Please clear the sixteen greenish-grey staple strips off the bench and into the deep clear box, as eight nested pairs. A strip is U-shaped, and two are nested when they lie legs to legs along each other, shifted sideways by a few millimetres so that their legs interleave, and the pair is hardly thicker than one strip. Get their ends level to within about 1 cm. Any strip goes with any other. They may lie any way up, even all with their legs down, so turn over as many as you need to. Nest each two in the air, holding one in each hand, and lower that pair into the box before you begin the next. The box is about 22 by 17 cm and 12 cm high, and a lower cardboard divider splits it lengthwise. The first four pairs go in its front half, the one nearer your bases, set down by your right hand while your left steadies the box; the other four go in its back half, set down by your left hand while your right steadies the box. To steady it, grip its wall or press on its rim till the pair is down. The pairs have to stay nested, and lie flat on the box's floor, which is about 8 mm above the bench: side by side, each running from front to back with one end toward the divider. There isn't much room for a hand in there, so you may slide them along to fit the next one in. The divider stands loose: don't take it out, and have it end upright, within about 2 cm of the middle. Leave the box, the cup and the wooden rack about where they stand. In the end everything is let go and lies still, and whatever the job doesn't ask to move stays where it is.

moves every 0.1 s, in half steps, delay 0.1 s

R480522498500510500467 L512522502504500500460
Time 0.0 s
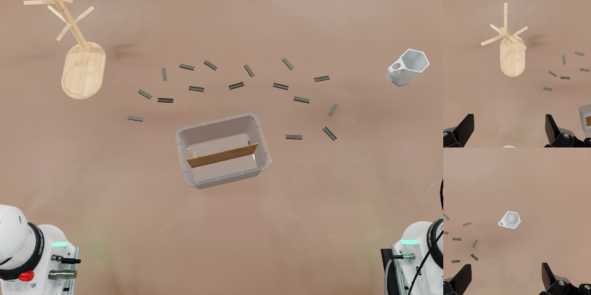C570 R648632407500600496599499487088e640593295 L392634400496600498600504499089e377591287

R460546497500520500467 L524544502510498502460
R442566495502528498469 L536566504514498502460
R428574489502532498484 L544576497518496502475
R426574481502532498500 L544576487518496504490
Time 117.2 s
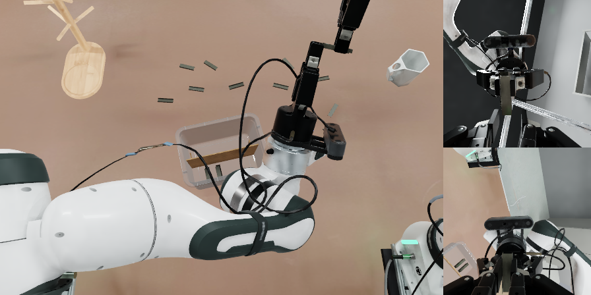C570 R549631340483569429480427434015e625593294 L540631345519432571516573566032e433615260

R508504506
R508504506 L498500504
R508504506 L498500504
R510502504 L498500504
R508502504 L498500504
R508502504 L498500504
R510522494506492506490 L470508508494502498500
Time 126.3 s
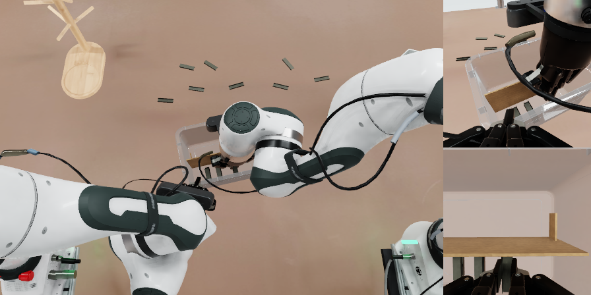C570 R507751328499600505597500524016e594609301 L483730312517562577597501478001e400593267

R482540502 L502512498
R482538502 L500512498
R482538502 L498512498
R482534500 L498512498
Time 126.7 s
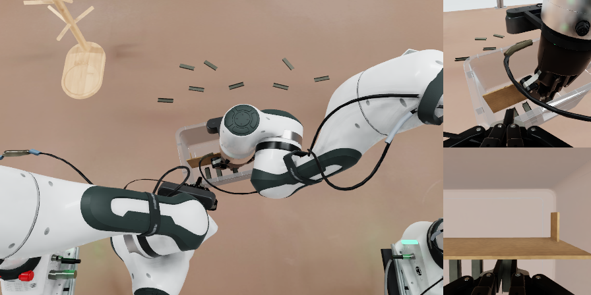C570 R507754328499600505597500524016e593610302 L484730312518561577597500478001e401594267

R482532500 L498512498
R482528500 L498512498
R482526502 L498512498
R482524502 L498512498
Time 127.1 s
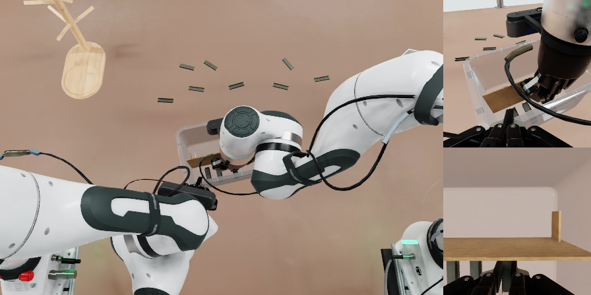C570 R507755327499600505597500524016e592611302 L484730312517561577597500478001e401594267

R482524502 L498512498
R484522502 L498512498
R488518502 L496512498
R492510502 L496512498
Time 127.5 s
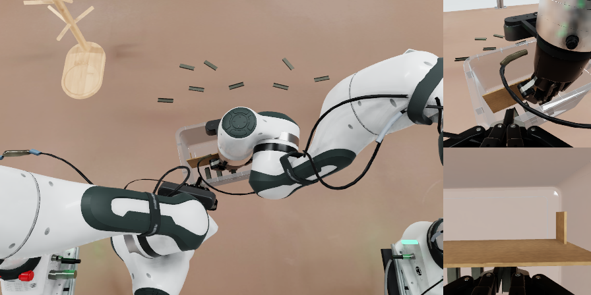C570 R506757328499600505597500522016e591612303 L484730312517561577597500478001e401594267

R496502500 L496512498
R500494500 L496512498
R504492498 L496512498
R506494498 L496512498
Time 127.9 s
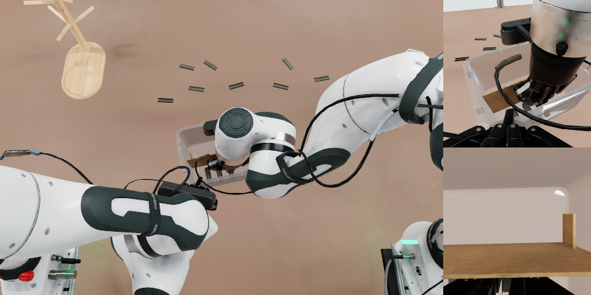C570 R504759328499600504598500522016e589614304 L484730312518561577597500478001e401594267

R506494498 L496512498
R506494498 L496512498
R506494498 L496512498
R506494498 L496512498
R506494498 L496512498
R506494498 L496512498
R506494498 L496512498
R506494498 L496512498
R506494498 L496512498
R506496498 L496512498
R504498498 L496512498
L496512498
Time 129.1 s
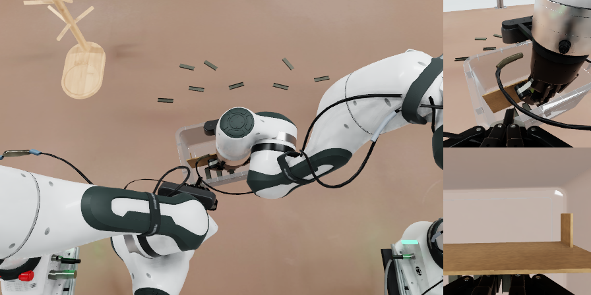C570 R505758328499600505598500522016e590613304 L484730312518561577597500478001e401594267

L496512498
L496512498
L496512498
R498500500500500500514 L496512498
L496512498
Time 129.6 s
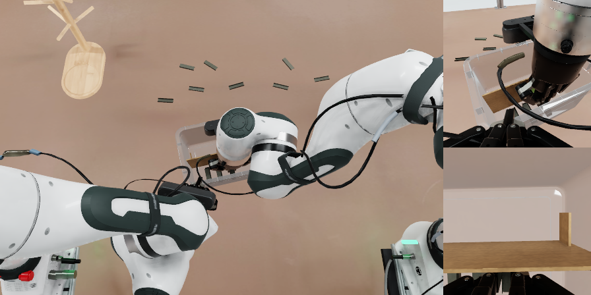C570 R505758328499600505598500522016e590613304 L484730312518561577597500478001e401594267

L496512498
R498500500500500500496 L496512498
R498500500500500500489 L496512498
R498500500500500500490 L496512498
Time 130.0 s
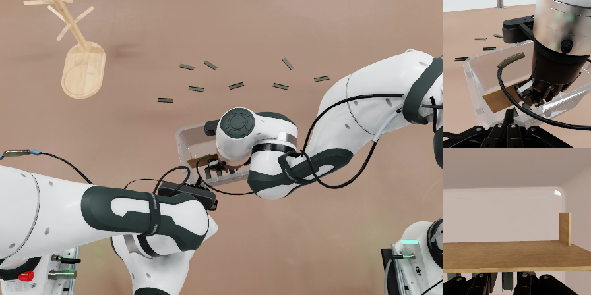C570 R505758328499600505598500522024e590613304 L484730312518561577597500478001e401594267

L496512498
L496512498
L496512498
L496512498
L496512498
L496512498
L496512498
R500470500 L496512498498500502540
R500440498 L496512498498500502540
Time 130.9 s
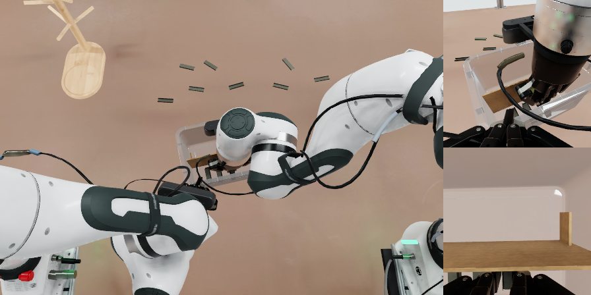C570 R505758328499600505598500522019e591612303 L484730312518561577597500478001e401594267

R500412496 L496512498498500502540
R504424496 L492512498498498502540
R508418494 L490512498498498502531
R510420490 L490510500498498502519
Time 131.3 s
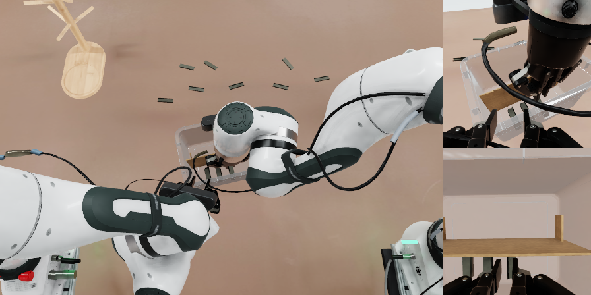C570 R503748328499600507597499522019e594608301 L485730311518561577597500477043e401594267

R512414486 L490508500498498500507
R514434488494498500500 L490506498
R514428488494496500537 L490506498
R514424488494496500537 L490506498
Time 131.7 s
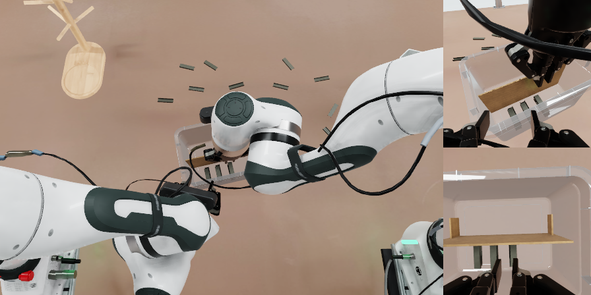C570 R503736328499600508598499520019e599604297 L485730311518561577597500477056e402594267

R514414486494496502535 L490506498
R512432488494496502523 L490506498
R526420502494480500511 L488464492494502508500
R542410517492466500500 L486422486490506514500
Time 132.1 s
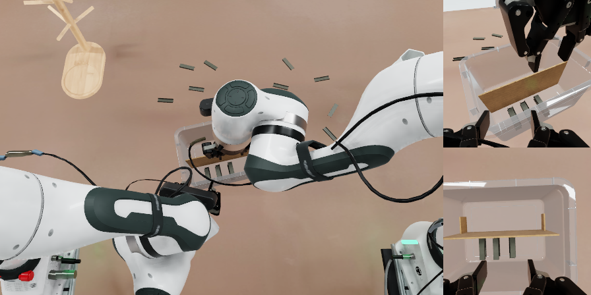C570 R504725327500600508598499521055e605599293 L485730311518561577597500477056e401594267

R557434537492460500500 L492414506484510520500
R569458553494460500500 L496410530480512522500
R577488555494460500500 L497418554478514522500
R577514553492462500500 L495442572476514522500
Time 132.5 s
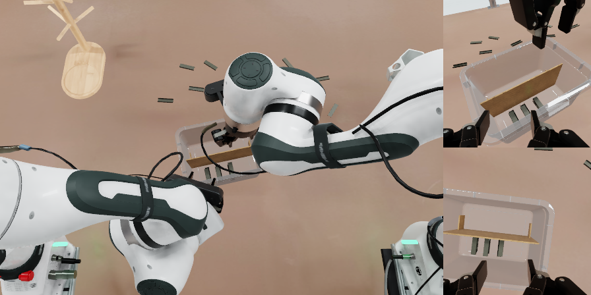C570 R511715334500600507593497537055e611596290 L486724313517566573595508471056e396592270

R573526553492462502500 L499464578478514522500
R569528555492462504500 L503478578478516522500
R545520539494472506500 L503484550484510516500
R545516539496472506500 L507484550484512516500
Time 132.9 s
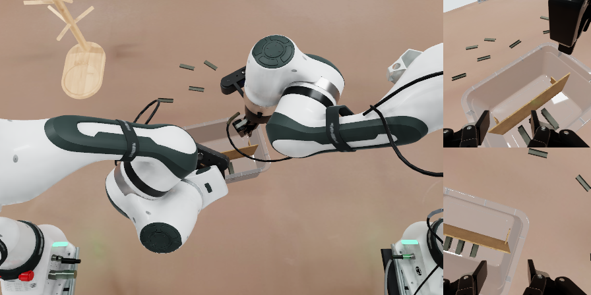C570 R523718344502600505585495553055e615595290 L487720327515574565592514463056e391591275

R545516543496470506500 L513488554484514516500
R555518551496466506500 L519490568482516520500
R543514541496474506500 L517492556486512514500
R545516545496474506500 L519492564486514514500
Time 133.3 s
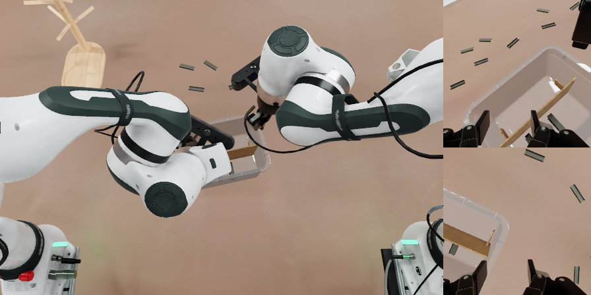C570 R531722351502600505577495564055e616595292 L488719335513580559588518456056e392592277

R547516547496472506500 L521494564486516516500
R553520555496466506500 L525492572484518518500
R539516541496474508500 L521490558488514512500
R541520545496474508500 L523490564488514512500
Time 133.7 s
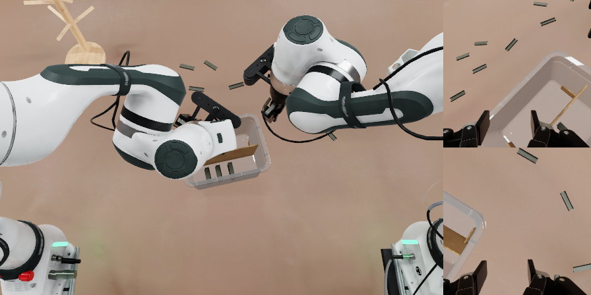C570 R539724358503600504568495573055e618595293 L490720346511585552583521448056e396593278

R543524547496472506500 L525492564486516512500
R551528557496466506500 L527492574482520516500
R535524544496474506500 L523490560486516510500
R537528551496474508500 L525490564486518510500
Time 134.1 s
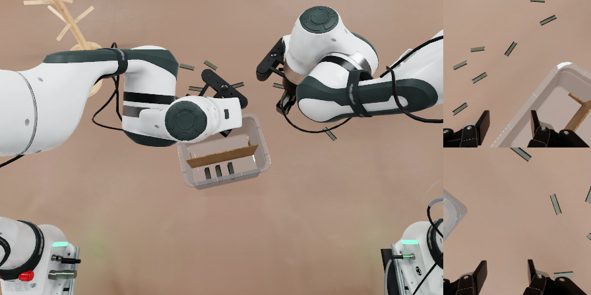C570 R547726365503600504558495582055e619595295 L492720356509589546577522441056e402595280

R537534553494470506500 L529490560484518510500
R545540561494466506500 L533490568482522512500
R531536550494474506500 L527488552486516510500e526518530
R533538556496474508500 L525494556486518512500e529522536
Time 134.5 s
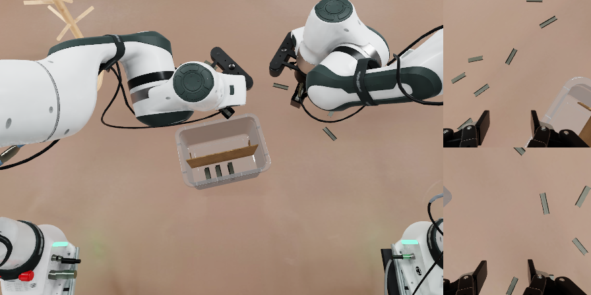C570 R555728372503600504546495588055e621595297 L494720367509592539571522433056e408598283

R533540560496470508500 L525498554482518512500
R541540571496466506500 L527500564478522512500
R529536558496474506500 L523496546482518510500
R531536564496472506500 L527508544482518510500
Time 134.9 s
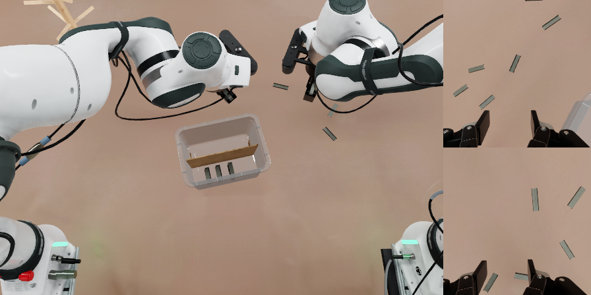C570 R563731379502600503535496594055e622596301 L495722378507594533564521426056e413602289

R533538568496470506500 L531520540480520510500
R541542577496464506500 L535530544476524510500
R531536564498474506500 L532520532480520506500
R533540568498472506500 L532530530480520506500
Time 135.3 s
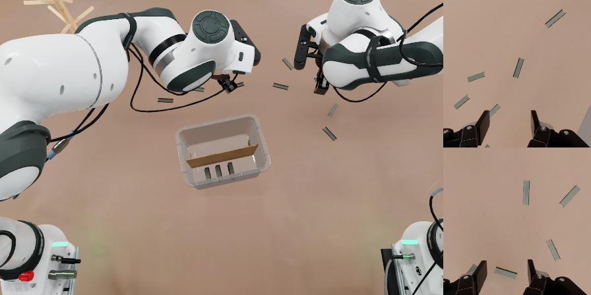C570 R570734386502600502522498597055e623598305 L497727387504596526557519420056e418608296

R537540571498470504500 L532538522478522506500
R545542579498464504500 L534548520476526506500
R535538568498472504500 L532530512480520504500
R539546571498472504500 L532536512478520502500
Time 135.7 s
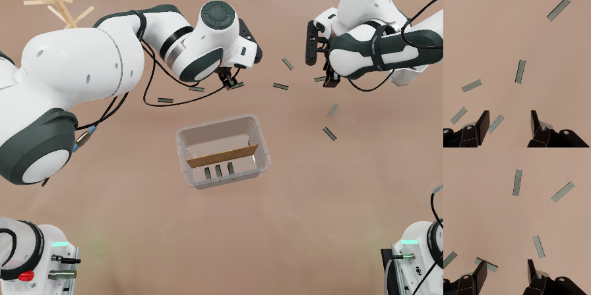C570 R577737393501600501510499600055e624600310 L497736393501598519549516414056e423616304

R539552571500468502500 L532540508476522502500
R543556573500466502500 L534544506474526502500
R533552562500472502500 L532532504478522500500
R523558552500476504500 L532528498482518498500
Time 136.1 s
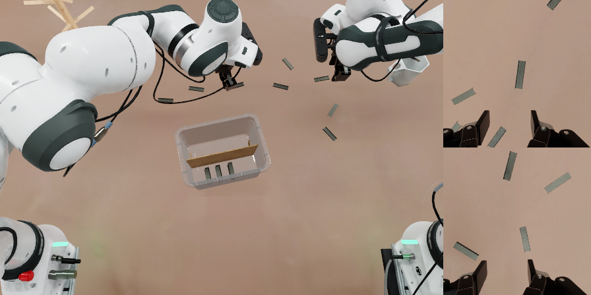C570 R585741400502600500497500600055e626603316 L498746397499599512541511410056e426625311

R511560542500480504500 L532520490484516498500
R506560534500480504500 L532512482484514498500
R504558530500482504500 L532504480484514498500
R504552528500484504500 L530498482486512496500
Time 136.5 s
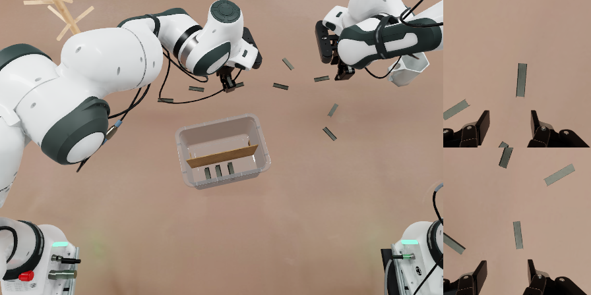C570 R587747404501600500489500599055e626607321 L498754399498600508537508407056e428632316

R504546528500486504500 L528492482486512496500
R504542528500488502500 L528490482486510496500
R504538528500488502500 L526488480486510496500
R504538526502488502500 L528488480486510496500
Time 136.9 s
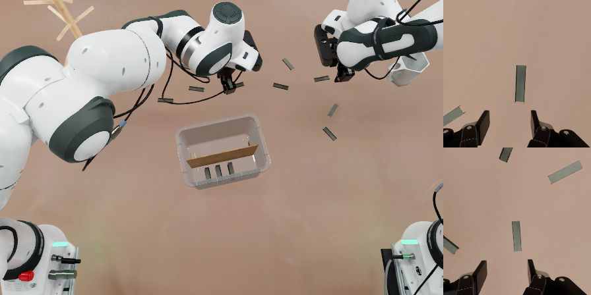C570 R588751405501600499485501599055e626609323 L498758400497600506534506406056e429635318

R504538526502490504500 L528486480488510494500
R504534522502490504500 L528482478488508494500
R504530522500492504500 L526476478490508494500
R502524520500492502500 L526472478490508494500
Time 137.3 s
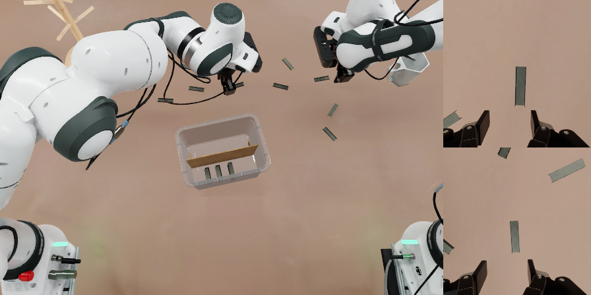C570 R588753406501600500483501599055e626610325 L499761400497600504533505406056e429638319

R500522520500494502500 L526468478490508494500
R500522518500494502500 L528468478490506494500
R500522516500494502500 L526468476490506494500
R500520516 L522472480492506496500
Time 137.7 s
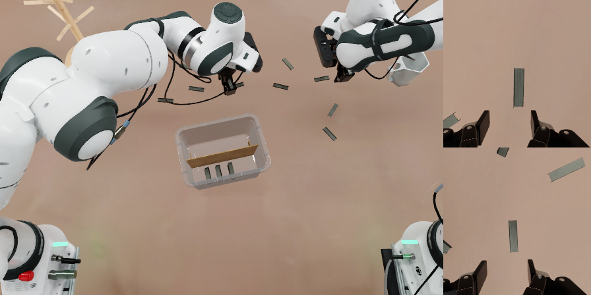C570 R589753406501600500482501598055e626611326 L500760400498600503532503405056e429638319

R500516512 L512478484494504498500
R498510508 L504484488
R498502502 L498490492
R496496500 L496494494
